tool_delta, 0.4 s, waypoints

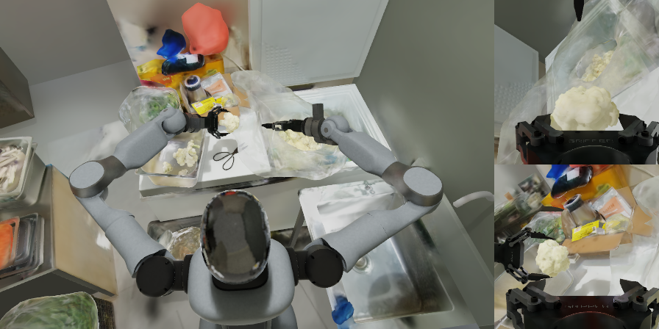R 79 918 817, -77 43 47, 64 51 58, 102. L -92 956 860, 68 55 48, -5 69 -72, 92. Camera 1185, -1 83 55, 100 2 0

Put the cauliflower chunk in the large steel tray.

R501499499500500500501 L401502380484474498460
